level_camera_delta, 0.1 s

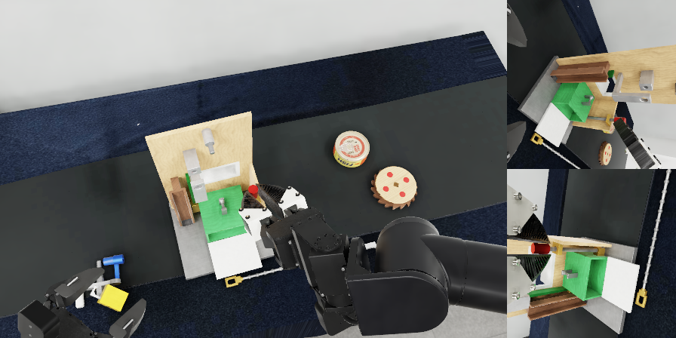R 3 843 364, -32 70 64, -90 0 -44, 17. L -217 872 216, 51 42 75, 82 0 -57, 84. Camera 1007, 0 90 44, 100 0 0

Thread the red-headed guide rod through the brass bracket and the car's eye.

R500504500500500500483 L500500500500500500500
